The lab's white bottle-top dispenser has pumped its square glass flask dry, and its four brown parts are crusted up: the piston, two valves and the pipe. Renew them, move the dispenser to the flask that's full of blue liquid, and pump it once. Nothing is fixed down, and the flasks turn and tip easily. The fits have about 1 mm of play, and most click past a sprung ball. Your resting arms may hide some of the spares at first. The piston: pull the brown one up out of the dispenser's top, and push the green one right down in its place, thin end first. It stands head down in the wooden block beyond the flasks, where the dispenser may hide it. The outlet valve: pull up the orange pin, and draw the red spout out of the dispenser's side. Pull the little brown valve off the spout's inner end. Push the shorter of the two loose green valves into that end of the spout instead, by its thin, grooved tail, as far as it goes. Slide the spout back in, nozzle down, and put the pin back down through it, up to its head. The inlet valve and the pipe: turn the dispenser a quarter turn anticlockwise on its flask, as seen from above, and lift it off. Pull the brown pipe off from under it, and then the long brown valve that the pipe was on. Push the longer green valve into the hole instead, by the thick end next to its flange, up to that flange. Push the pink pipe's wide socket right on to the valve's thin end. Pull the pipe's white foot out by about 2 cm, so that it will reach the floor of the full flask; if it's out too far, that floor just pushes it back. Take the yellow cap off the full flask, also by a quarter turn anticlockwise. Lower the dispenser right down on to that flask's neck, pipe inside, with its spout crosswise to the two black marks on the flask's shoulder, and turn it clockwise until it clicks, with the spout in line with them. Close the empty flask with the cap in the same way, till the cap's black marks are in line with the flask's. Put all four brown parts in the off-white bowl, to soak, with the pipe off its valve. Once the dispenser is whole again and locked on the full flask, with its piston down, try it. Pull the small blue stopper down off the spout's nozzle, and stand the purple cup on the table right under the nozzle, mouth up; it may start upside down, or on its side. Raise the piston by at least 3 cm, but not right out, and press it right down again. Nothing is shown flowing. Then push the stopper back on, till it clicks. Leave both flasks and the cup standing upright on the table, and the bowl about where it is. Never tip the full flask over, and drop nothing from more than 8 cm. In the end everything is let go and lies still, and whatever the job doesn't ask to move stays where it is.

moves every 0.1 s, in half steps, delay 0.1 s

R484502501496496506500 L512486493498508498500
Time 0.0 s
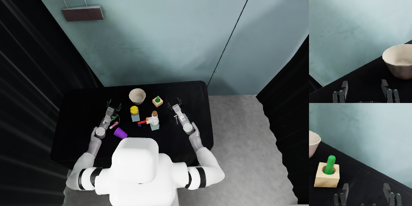C561 R538801420467518593585462537073e583768286 L429800417527511596591528471073e393770278

R468504502491494515500 L525470486496516498500
R440508504486488525463 L541444475494528498500
R422510505482484531463 L556428466490536497500
R420510507482484531475 L571414455488546495477
R422510507482486531494 L585408446488554493477
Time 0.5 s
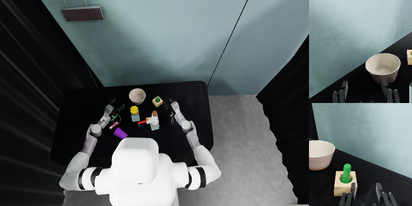C561 R525803421455521587586483549040e580770289 L441789411549517585583522448069e387766278

R444508506485490523500 L592420440488556495484
R462506502491492515500 L598436436488556495500
R484504501496496506500 L604454429488552495500
R494502500 L606464429490548495500
L612472427490540495500
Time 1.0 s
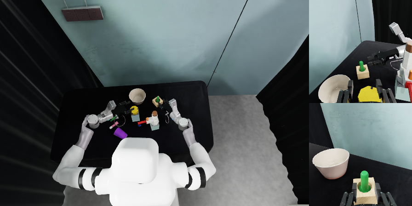C561 R515804421446521581583500556037e574772293 L466773393584521549548508413050e381759285

L614474427492534495500
L602474431494526494500
L587472444496518496500
L562478462498510498500
L542484473500506500500
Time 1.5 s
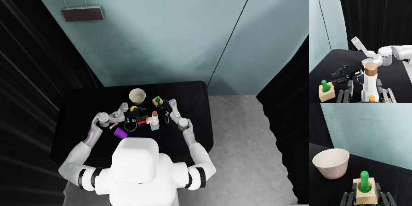C561 R514804421445521581583500556037e574772293 L490767377594521526527501404050e385761291

L519494487
L506496496
hold
hold
R491504513 L514504505
R484508525 L527508508
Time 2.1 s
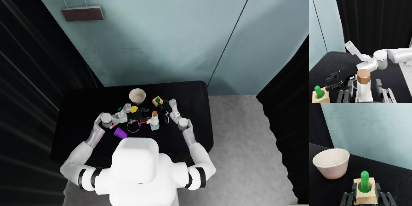C561 R514805422446521581583500556037e574772294 L494766375595521525525501403050e387762292

R476506534 L537510510
R476506538 L541512511
R478504531 L537508510
R482504525 L529506508
R491502515500500500464 L514504505500500500460
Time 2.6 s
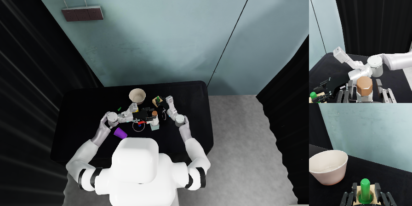C561 R509807429446521581583501556037e568772301 L503768377595521524525501403050e392765296

R496498506500500500463 L504502502500500500460
R500498500500500500477 L500502502500500500462
R500500500500500500481 L500502502500500500469
R500500500500500500481 L500502502500500500469
R500498500500500500481 L500502500500500502469
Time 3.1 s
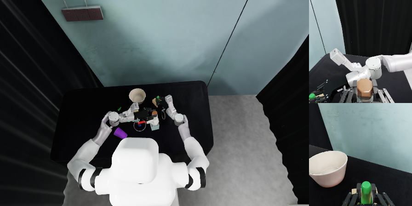C561 R508807431446521581583501556020e567771302 L504768377595520524525501403032e393765297

hold
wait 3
R500488500 L498490500
R500478500 L498478500
R502470500 L500468500
R504470500 L500462500
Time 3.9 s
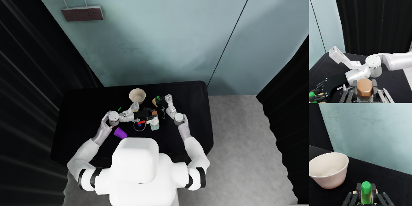C561 R508804430445521581583501556020e568771302 L504766377594522524525501403032e393765298

R504470502 L500462500
R504470502 L500462500
R504470502 L500460500
R504468500 L500460500
R504470496499500508490 L500460500
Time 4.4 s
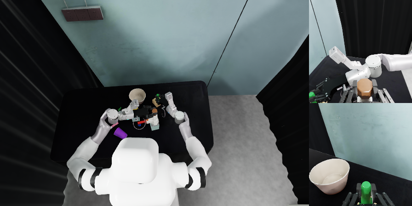C561 R508797430445521581583501556020e570771301 L504759377594522524525501403032e393764300

R503470492497498516490 L502462500
R505466482492496531490 L500462500
R504458476487494543490 L498460498
R506452468483492555490 L476462496503492508490
R506444464482492563490 L455468491503484516490
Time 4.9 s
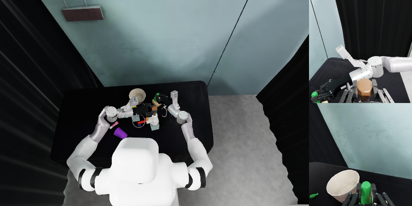C561 R507787426437511577576527558020e571772297 L503752377594523526526501403032e392762302

R506442462480492565490 L444474498503480522490
R503442460480492565490 L442484506504478526490
R503440460480492567490 L448502533504476530490
R501442460480490567490 L453518555502476532490
R503442460480490567490 L463542581500474532490
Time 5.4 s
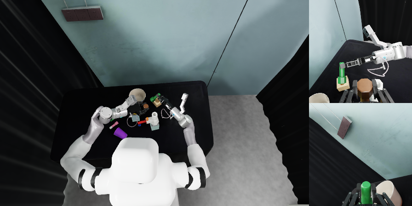C561 R508770415432481571534578553020e565777288 L487752384576546546546512412032e388757303

R503440460480492567490 L472556598498474530490
R501442460480492565490 L482568601496478526490e528476562
R501442460480492565490 L485568603496480524490e532474562
R502450464484492557490 L483572603496482524490
R500458468485494549490 L485574605495482522490
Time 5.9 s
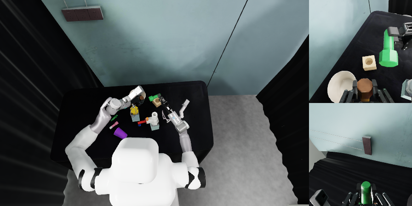C561 R508756406443459571483591539020e556781279 L481768408552563558558523422032e394752316

R503472480490496535490 L483574605493484522490
R501480486493498522490e503500484 L483574603493484520490
R502492494497500510490e520498495 L480566593493486518490
R494500494 L481564583493488518490
L488564559497492512490
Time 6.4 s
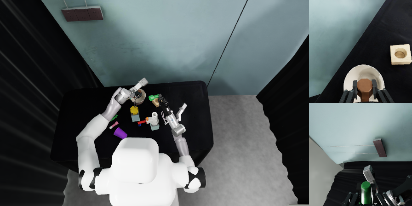C561 R509750402452451573462586532020e553782274 L474788433530574560564531430032e407747329

L496570534498494506490
L499580512
Re520496503 L504582500e520514497
Re522496503 L504566496e514510497
L502546498
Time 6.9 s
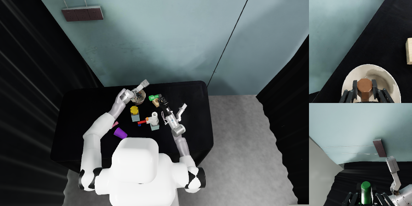C561 R509750402452452573462587532020e554782274 L473805440524576560565533432032e416748332

L506522498
L506508498
L506500500
L506498500
L506498500
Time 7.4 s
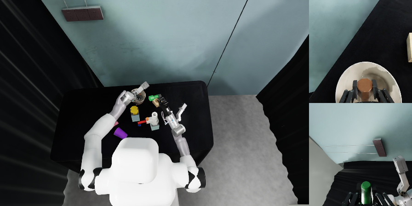C561 R508750401452452573462587532020e555781274 L472810440524576560565533432032e417749331

L506498500
L504498500
hold
hold
L502500500500500500514
L502500500498500500514
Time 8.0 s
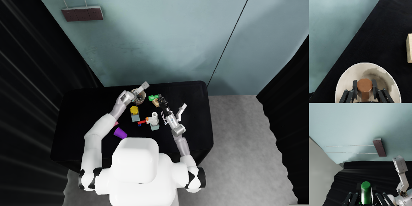C561 R508750402452452573462587532020e556781274 L473810440524576560565533432032e417749331

L500500500498500500512
hold
hold
hold
hold
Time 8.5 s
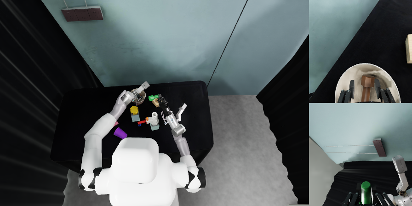C561 R508750402452452573462587532020e556781274 L473810440524577560565533432044e417748332

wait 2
L500482500
L500464500
L502434502
L500416502
L504416498506504494500
L503426490505506490500
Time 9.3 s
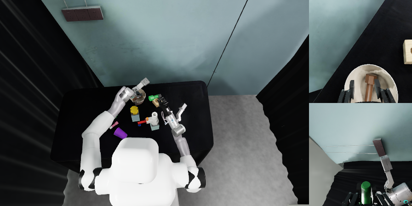C561 R508750402452452573462587532020e556781274 L473797439525577559565532431044e413745332

L502434462506510476500
L506432441512516461500
L501434418513518449505
L504430404514520441505
L501432398516518437500
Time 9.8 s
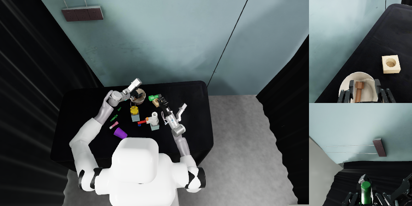C561 R508750402452452573462587532020e556781274 L476778426555558560564517425046e397750320

L501438396514514437500
L508446399512512437500
L516450405514510437500
L527456416514506437500
L537460425514504437500
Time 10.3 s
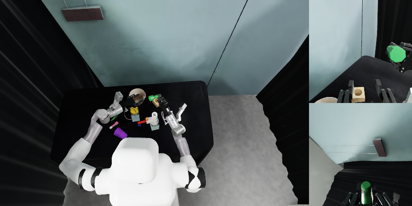C561 R508750402452452573462587532020e556781274 L480758399583501556556491417048e388762293

L544464443512504443500
L545470459511502451500
L533480478508498467500
L525488484505500480500
L512494493501500490500
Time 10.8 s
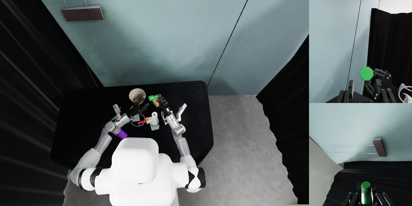C561 R508750402452452573462587532020e556781274 L489750390577465553549480415048e397772285

L504500498
hold
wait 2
L515490511
L529480522
L535478522
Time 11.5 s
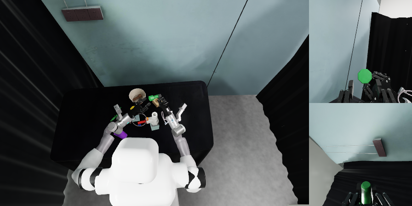C561 R508750402452452573462587532020e556781274 L492749391577464553549478415048e400773286

L531482522
L519490513500500500460
L508494503500500500460
L502500500500500502464
L502500500500500502469
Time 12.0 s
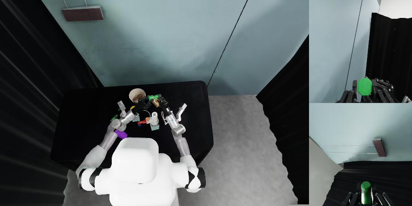C561 R508750402452452573462587532020e556781274 L496747394577464553549478415032e403774290

L500500500500500502469
L500500500500500500469
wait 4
R500502500500500500516
R500502500500500500517
R500502500500500500514
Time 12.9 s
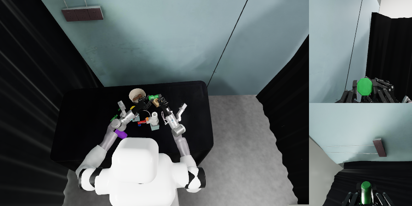C561 R509750401452451573462587532027e556781274 L497747394577464553549478415032e403773290

hold
hold
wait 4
R509510485
R520518471
R527536454499502492500
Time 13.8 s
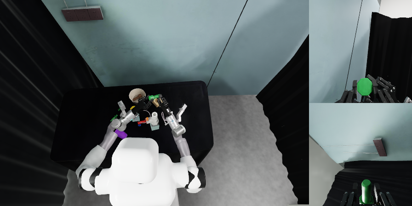C561 R509751400452451573461586532035e557781272 L497747394577464553549478415032e403773290

R528546444501506482500
R518556439504512466492 L504502496497500510490
R510560439505516454492 L505502492493502520490
R508564433506518443494 L507502484488506537490
R508568429508520435500 L507502478483506549490
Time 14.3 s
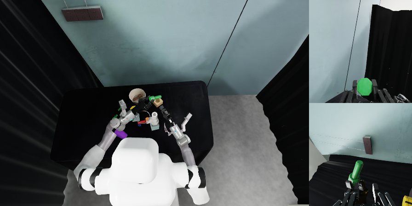C561 R513766384445466576497592539028e564776256 L498748393582480554550480416032e399770293

R504562434508522433500 L508498471480508557490
R502556442508522431500 L512498469478510564490
R493546448510520433500 L512494469480510567490
R487540453510520433500 L512490469480510565490
R473528462508522435500 L514488471480512563490
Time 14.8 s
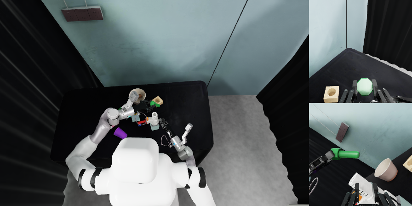C561 R513779372448491585554573541027e570769241 L500752386582535546553489416032e392759305

R464516470508522435500 L516486473480512563490
R446502477510520437500 L515488479481510555490e478292630
R435494484510520437500 L495504486482506563490e485262611
R427488491509518447500 L484504499488502557490e503298580
R428480497509516455500 L482500507495500544490e517344551
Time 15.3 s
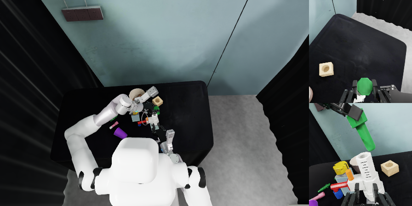C561 R502784366467512594593521530027e564768235 L505752377562574527547494412032e395733330

R444484498506510470500 L489494513503498520490
R460488499503506484500 L494498506
R482496501501504492500 L496500502e496476498
R492496501 Le496478498
L494498504
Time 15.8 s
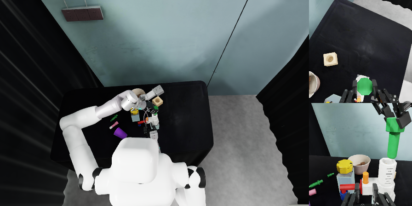C561 R492782366477514596597500524027e556772237 L504752378551582527547499412032e397714335

L498500504
L498500502
hold
hold
hold
hold
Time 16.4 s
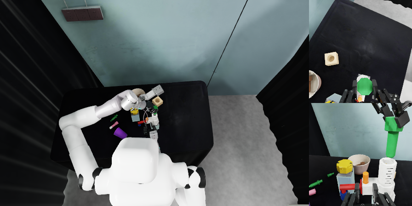C561 R492782366477514596597500523027e555772237 L503752378551582527548500412032e396713335

hold
L498508500
L496516498502500502490
L498520496e494476496
L500518496e494466496
L496512500
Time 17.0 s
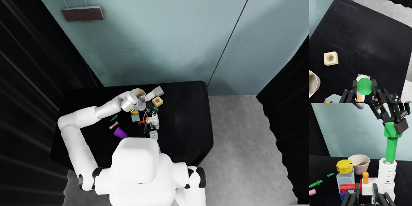C561 R492782366477514596597500523027e555772237 L503754378551582528548500412032e396711335

L498512498
L500520498e498478498
L500530498e498474498
L496534500
L498534500
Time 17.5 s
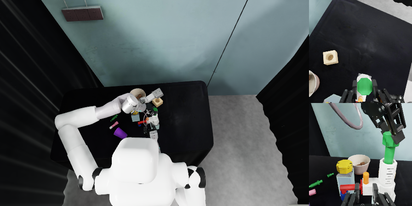C561 R492782366477514596597500523027e555772237 L503759378550582528548501412032e395707334

L500536498
L500536496e502492500
L500530496e502484500
L498522498
L500518498
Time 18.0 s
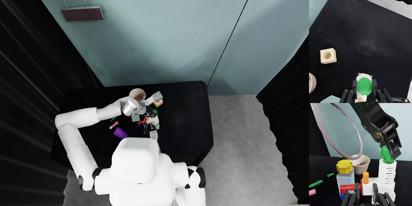C561 R492782366477514596597500523027e555772237 L503767378550582529548501412032e394707334

L500518498
L500512498
L500506498e502492502
L500506498e502492502
L498506498
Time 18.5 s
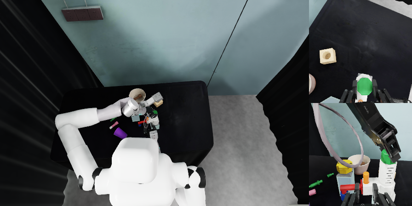C561 R492782366477514596597500523027e555772237 L503769378551581529548501412032e395707334

L498506498
L498506498
L498504498
L498504498
L498504498
L498504498
L498504498
L498504498
L498504498
R502504500508500503500 L498502498
R506506500518500505500 L498500498
R508516497516500501500
R508514499514500501500
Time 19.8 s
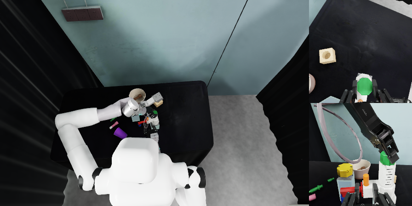C561 R492782365477504597597501523027e556772238 L503769378551582528548501412032e395706334

R504508502508500501500 Le502486500
R504508502 Le502486500
R504502502
hold
hold
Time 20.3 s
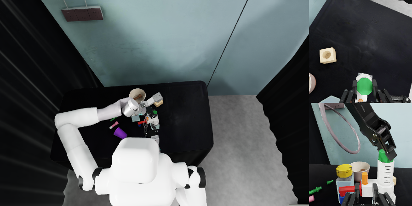C561 R493783365477501597597501523027e557773239 L503769378550582528548501412032e395704334

hold
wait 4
R495502514
R492502529
R489500541
R489498545
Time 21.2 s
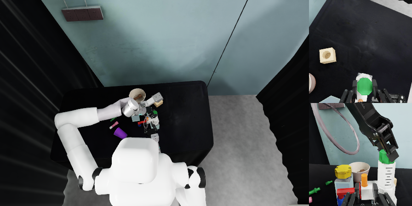C561 R492783370477501597597500523027e556774242 L503769378550582528548501412032e395704334

R490498539
R492498531e502514534
R495500516500498500473e508508524
R494498502502498498473
R500500498500500498485
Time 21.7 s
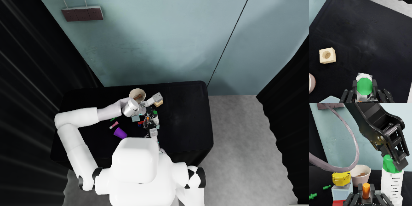C561 R490783376476500597597500524014e555777248 L503769378550582528548501412032e395704334

R500500500500500500487
R500500500500500500487
R500500500500500500487
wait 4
R500484500
R500468500
R502452498
R502450496
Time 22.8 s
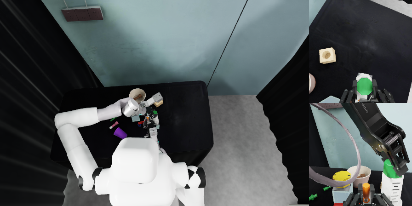C561 R490780376476501597597500524014e556777248 L503769378550582528548501412032e395704334

R501464480500490506490
R500480466499480508490e559480488
R509498445499466508490e595462482
R512502431499456510490
R534524440492458503490
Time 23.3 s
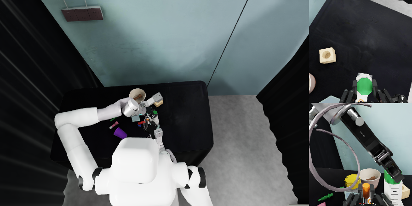C561 R491774366454499589589508545014e571770246 L503769378550582528548501412032e395704334

R547538455488460497490
R571560479479464483490
R588580496472466470490
R597590518465476458490
R600594532461486450490
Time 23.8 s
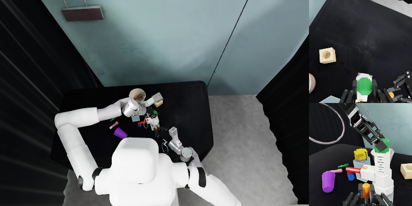C561 R508791361432528568572510568014e594755252 L503769378550582528548501412032e395704334

R587578537459494449490
R577568539457500447490
R559552538455506449490
R544544535453510451490
R526530530453512455490
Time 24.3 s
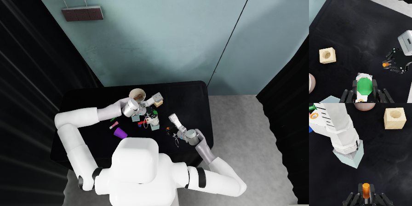C561 R527811367456578546577505564014e601751271 L503769378550582528548501412032e395704334

R514522529453514459490e485470675
R504516526460512466490
R531528518455514459490e499388678
R543542513461514460490e485412643
R543548515472512464490e475440608
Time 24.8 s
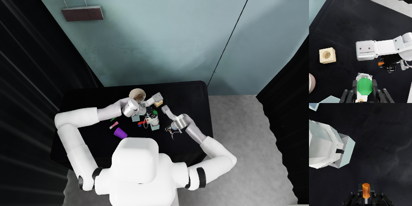C561 R528819369484597515584506554014e596749301 L503769378550582528548501412032e395704334

R531540518486506477490e480468561
R507530510498500494490
R500518502
R498510496
R496504496e500492506
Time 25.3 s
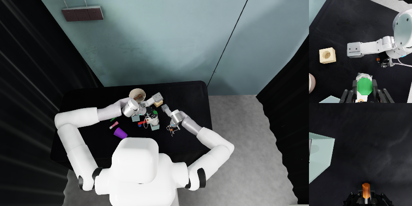C561 R533825372494599510586500551014e593743312 L503769378550582528548501412032e395704334

R496504496e500492506
hold
hold
hold
R500500500500500500514
R500500500500500500512
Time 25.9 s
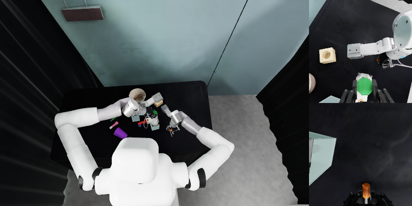C561 R532825371493599510586501552015e593742312 L503769378550582528548501412032e395704334

R500500500500500500510
hold
hold
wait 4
R502480498
R502462496
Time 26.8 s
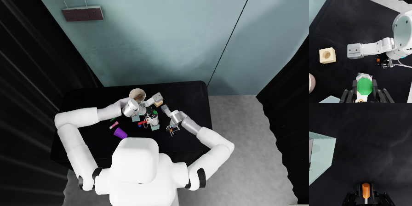C561 R532824371493599509586501551025e594740312 L503769378550582528548501412032e395704334

R510452499504494500500
R514452499508490497500e528448498
R530468498518480495500e537444482
R544482499526470494500
R555488486532460494500
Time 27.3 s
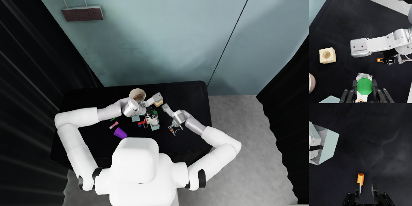C561 R538815372493598521578492562025e601731307 L503769378550582528548501412032e395704334

R561488478538454492500
R560486468544450491500
R554484462546450493500
R537482456546454495500
R525482452548456495500
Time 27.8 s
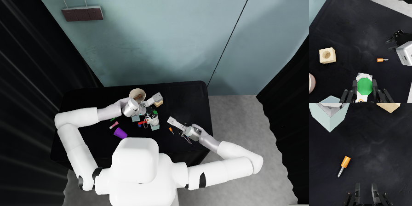C561 R549810369483583553547459578025e612718288 L503769378550582528548501412032e395704334

R499480454550460495500
R481480453552464495500
R447478459554466495500
R429480462552470495500
R396478475550472495500
